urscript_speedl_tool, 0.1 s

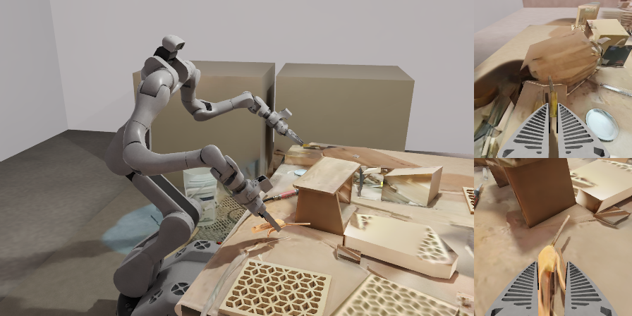R 143 799 1432, 55 79 25, 41 0 -91, 54. L 364 735 2261, 76 63 -17, -21 0 -98, 14. Base. Camera 867, 0 34 94, 100 0 0

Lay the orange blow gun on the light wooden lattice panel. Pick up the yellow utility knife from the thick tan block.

speedl(in_tool([0.030, 0.002, -0.035, 0.00, 0.00, 0.00]), a=5) # right
rq_move(212) # right
speedl(in_tool([0.052, -0.002, -0.032, 0.01, 0.01, 0.03]), a=5) # left
rq_move(255) # left
set_base([0.000, 0.000, 0.00])
